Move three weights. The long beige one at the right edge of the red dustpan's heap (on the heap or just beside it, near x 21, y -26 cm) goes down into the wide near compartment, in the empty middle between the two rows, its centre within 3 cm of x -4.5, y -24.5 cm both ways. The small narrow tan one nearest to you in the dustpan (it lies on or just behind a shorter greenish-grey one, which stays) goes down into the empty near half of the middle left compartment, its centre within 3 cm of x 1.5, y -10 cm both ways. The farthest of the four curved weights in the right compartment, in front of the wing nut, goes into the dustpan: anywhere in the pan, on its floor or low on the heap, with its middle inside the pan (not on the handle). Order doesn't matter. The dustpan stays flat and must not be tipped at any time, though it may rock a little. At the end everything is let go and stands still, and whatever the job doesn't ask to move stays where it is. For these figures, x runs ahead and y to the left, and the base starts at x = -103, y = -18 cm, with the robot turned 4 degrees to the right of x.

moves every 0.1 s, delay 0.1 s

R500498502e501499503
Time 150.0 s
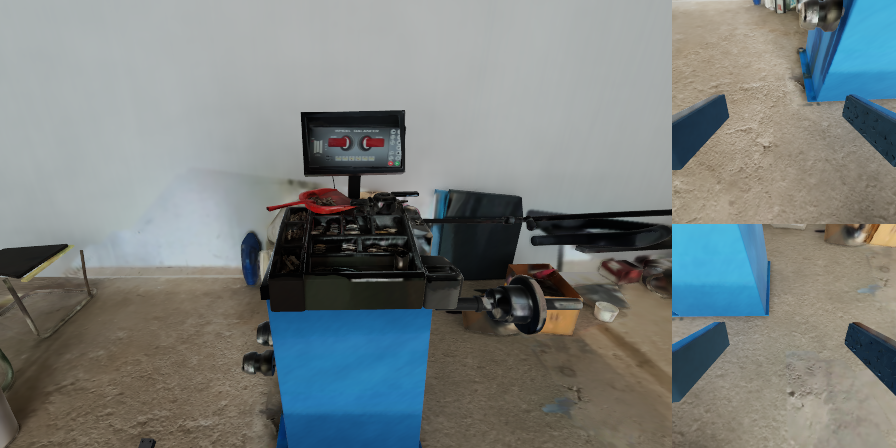C523 R609703371499568573600499502094e614647245 L401697371500564577600501500094e397648240 E500523

R496488512501499501500e504499511 L497498501
R495479521501498502500e509497521 L497498501
R495469529500497503500e515494531 L498499501
R495460535500497503500e519490540 L498499501
R497450539500497502500e522485546 L498499500
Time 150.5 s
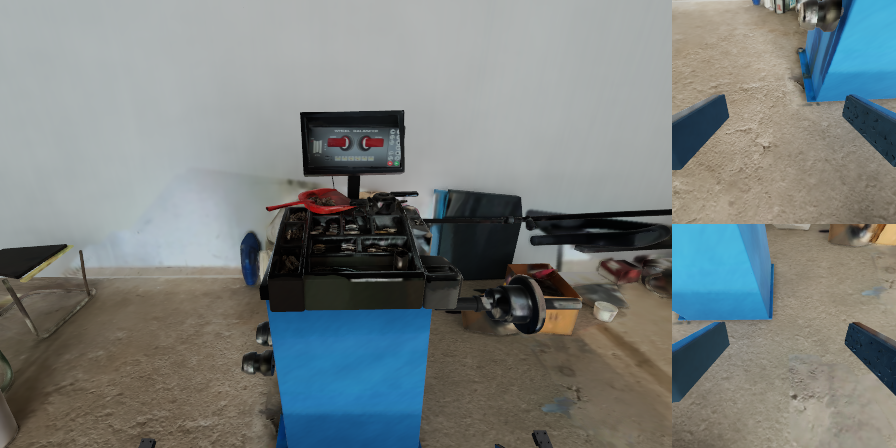C523 R608695380495570572600503504094e618645254 L401697371500564577600501500094e397648240 E500523

R501443538499496502500e526479550
R506436535498497501500e529471553
R511428531497498500500e531464554
R516421526497499499500e531456552
R523417517496501499500e532449548
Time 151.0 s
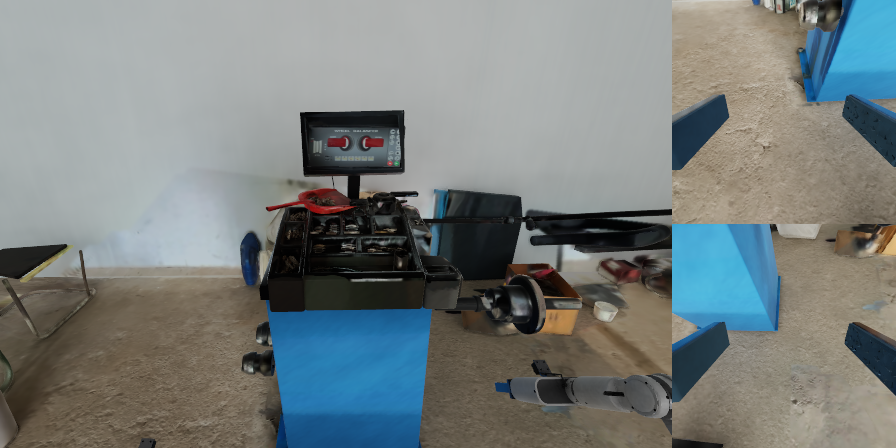C523 R612663397490574567600506508094e633630281 L401697371500564577600501500094e397648240 E500523

R530415507496503498500e533443541
R535412497496505497500e533438534
R539414486495506497500e531436526
R541415478495508497500e529435518
R542421468495510497500e528437509
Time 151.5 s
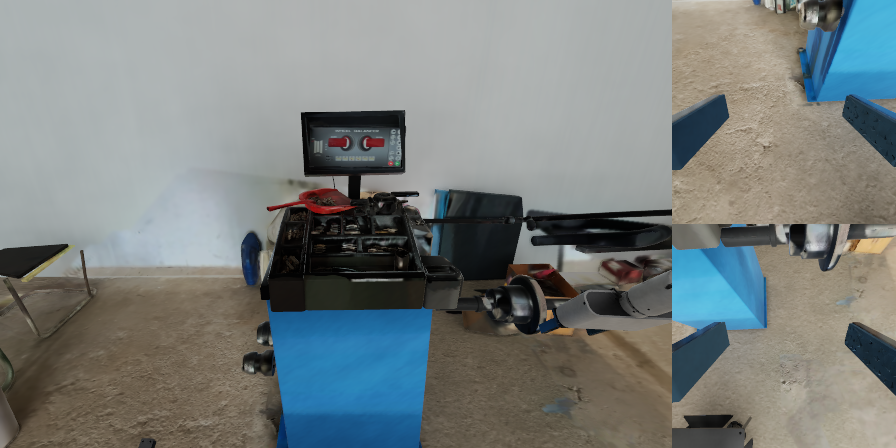C523 R633616393500582558600503496094e651597299 L401697371500564577600501500094e397648240 E500523

R542425461496510497500e526440501
R538432457496510499500e523445495
R534441454496511500500e520451490
R529450454497510500500e517460487
R524459458498509500500e514467487
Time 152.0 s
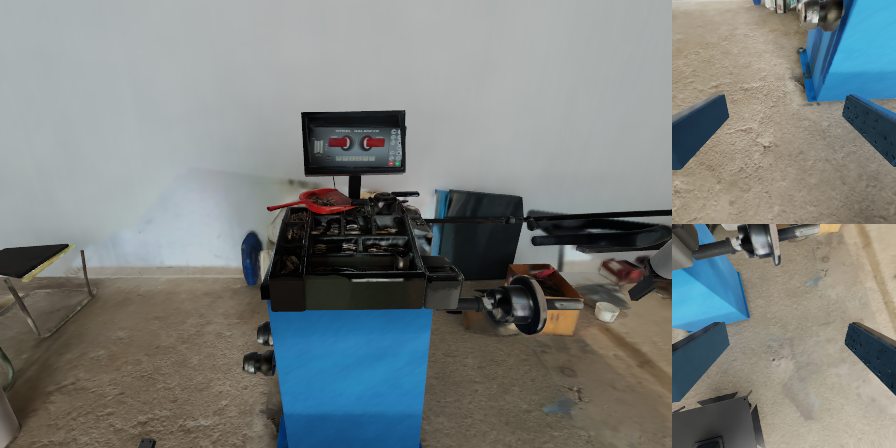C523 R651586372511586549597500477094e662571299 L401697371500564577600501500094e397648240 E500523

R519470465499508500500e512475487
R513478474499505500500e508482490
R507487486e504490495
R501494496e501496498
R499498501
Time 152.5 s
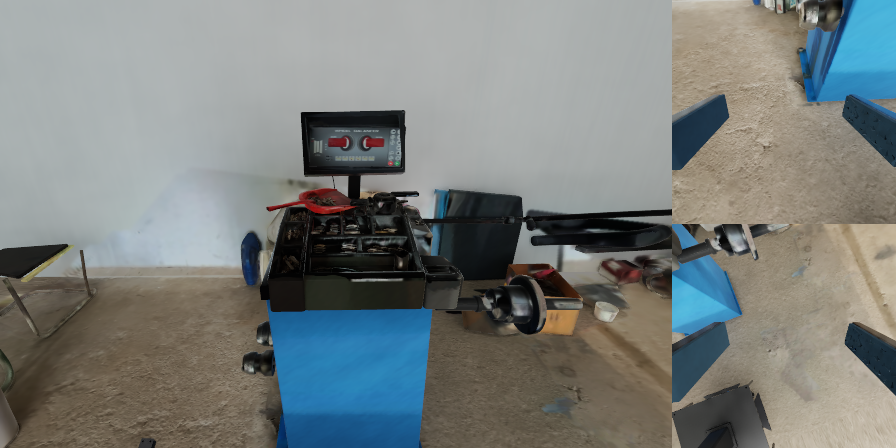C523 R660574357515588545595501467094e667560294 L401697371500564577600501500094e397648241 E500523

R499499502
hold
R499498501
R499498501
hold
B505499505
B510499511
B515499516
B518499518
B519499520
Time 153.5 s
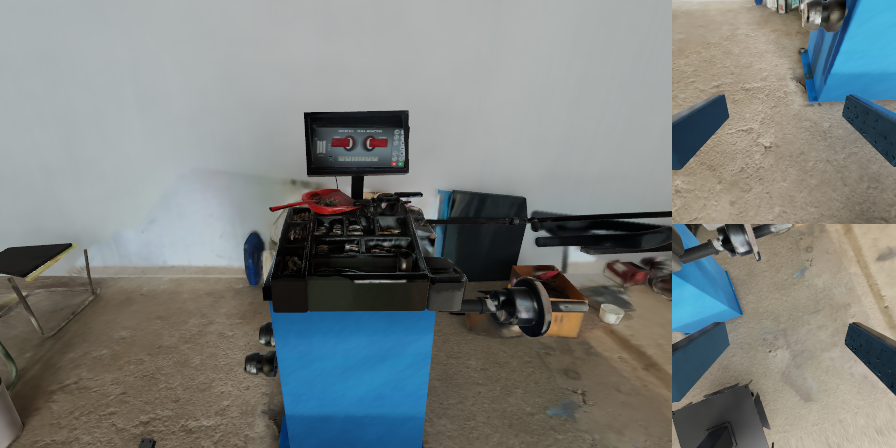C523 R659574359515588545595500468094e667560295 L400697371500564577600501500094e397648241 E500523

B519498521
B518498521
B518498521
B518498521
B518498521
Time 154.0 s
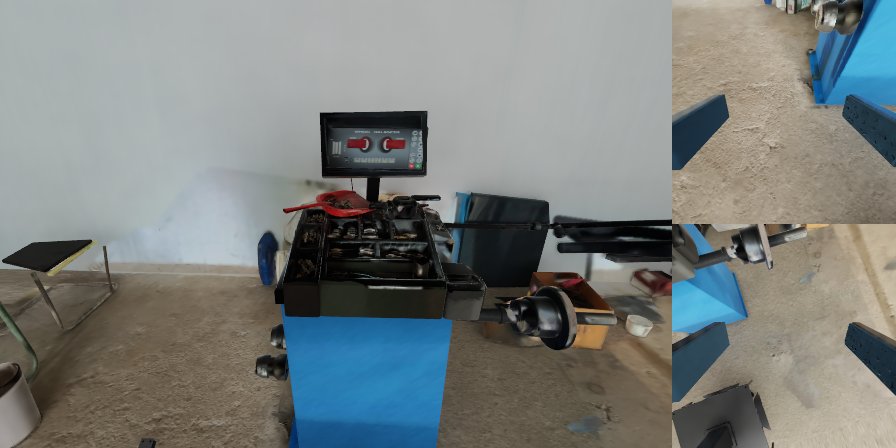C523 R656575351516588545594500466094e662561287 L398698370502564577600501497094e391649240 E500523

B519498521
B519498521
B519498521
B519498520
B518499520
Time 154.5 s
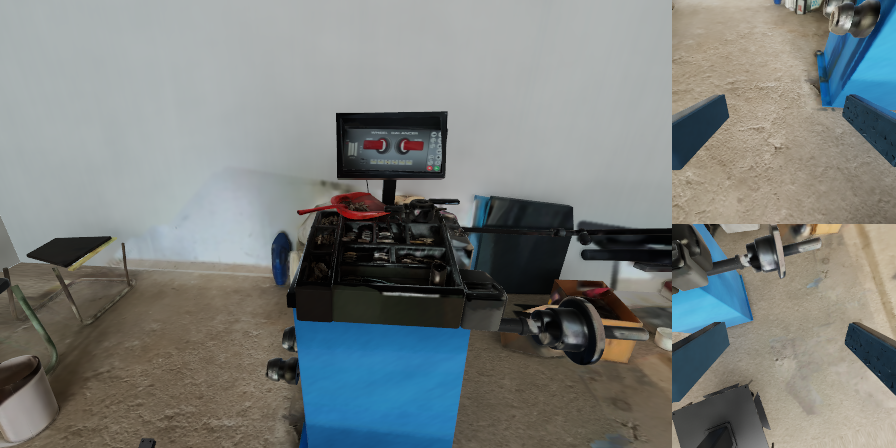C522 R658571354516588545594500466094e665557290 L400694373501564577600501498094e393645242 E500523

B518499521
B518499521
B518499521
B519499521
B519499521
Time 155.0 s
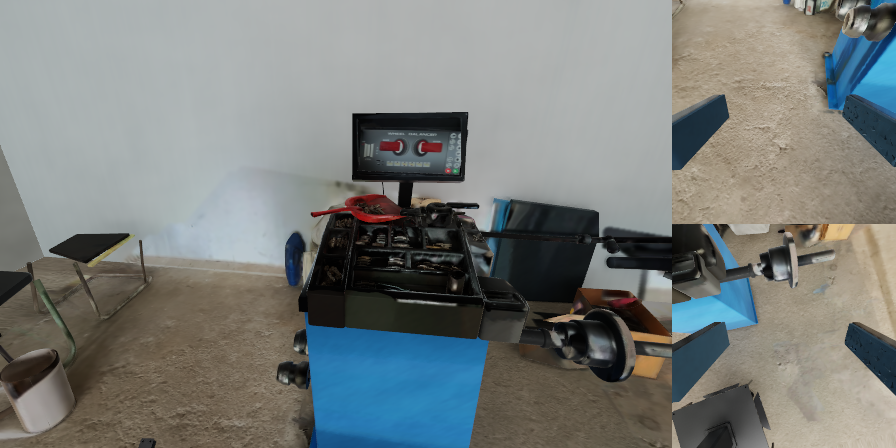C523 R657572353516588545594500465094e663559289 L399695373502564577600501497094e392646243 E500523

B519499521
B519500521
B519500521
B519500521
B519500521
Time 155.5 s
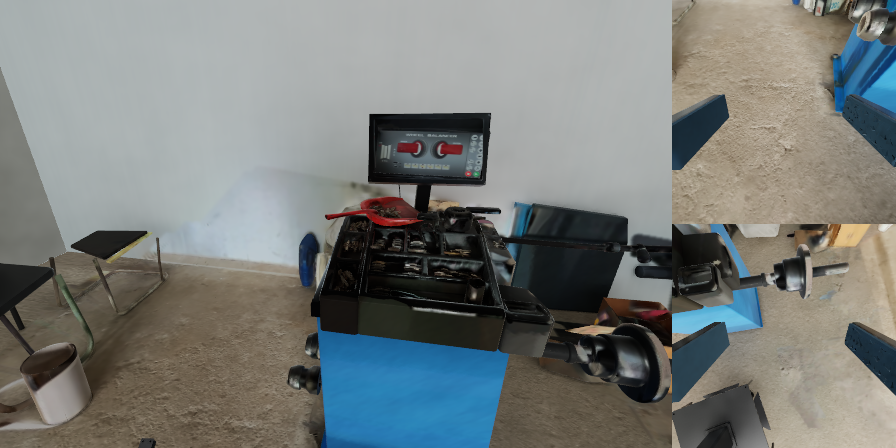C522 R660572353516588545594500466094e667558289 L402695370501564577600501498094e396646239 E500523

B518499521
B518499521
B518499521
B519500520
B519500521
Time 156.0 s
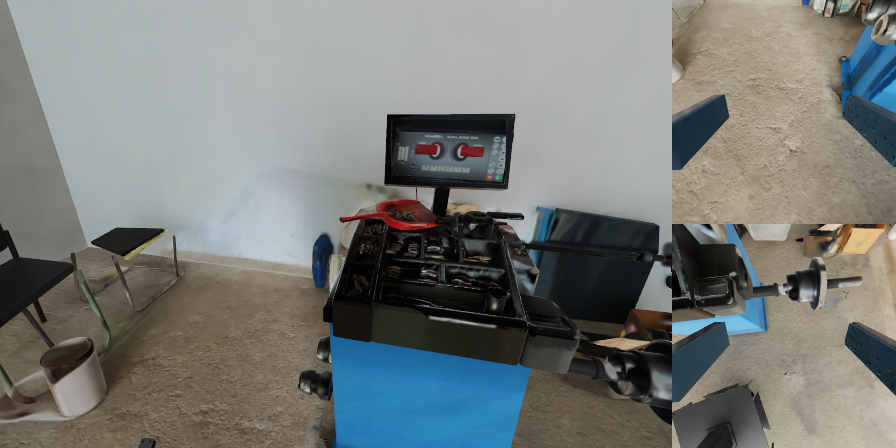C522 R652574355516588545594500466094e659560291 L394697373501564577600501498094e388648242 E500523

B519500521
B519499521
B519499521
B519499521
B519500520
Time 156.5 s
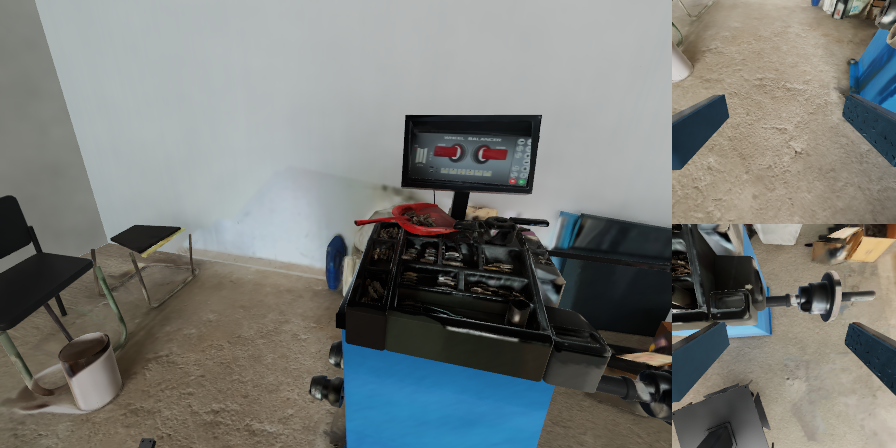C523 R654575359516588545594500466094e660562295 L396699376501564577600501498094e389649246 E500523

B519500521
B519500521
B518499521
B518499521
B518499521
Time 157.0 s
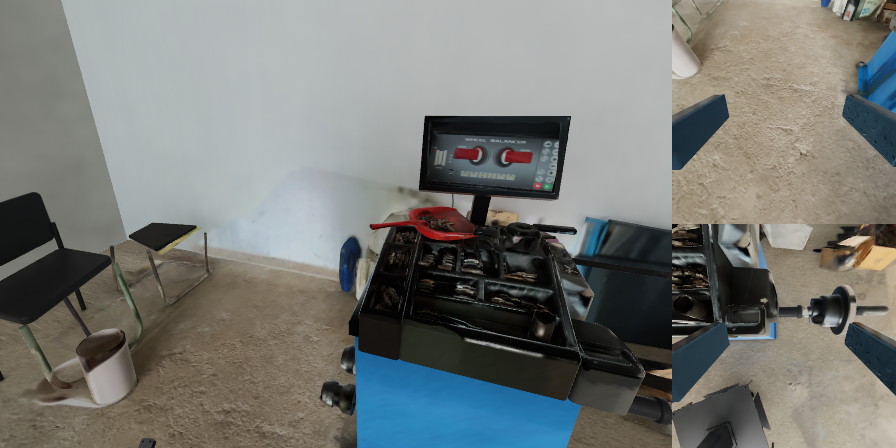C523 R657573356516588545594500465094e663559292 L399696375502564577600501497094e391647245 E500523

B519499521
B519500521
B519500521
B519500521
B519499521
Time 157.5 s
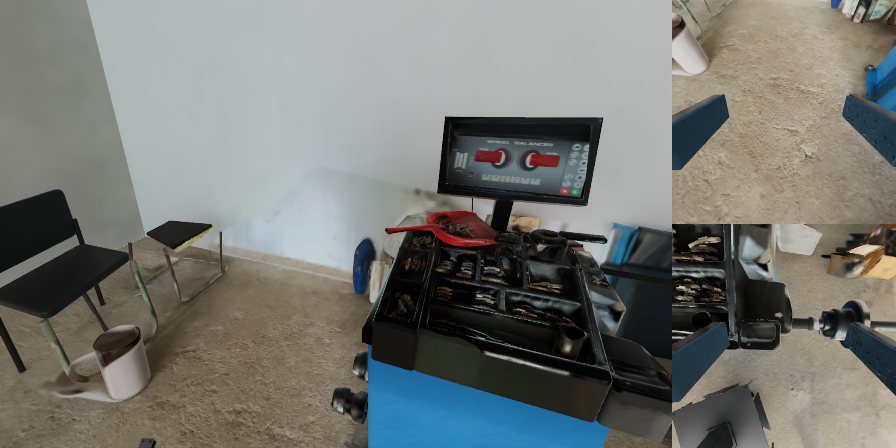C522 R659571355516588545594500467094e667558292 L401694371500564577600501499094e396645240 E500523

B519499521
B519499521
B519499521
B519499521
B519499520
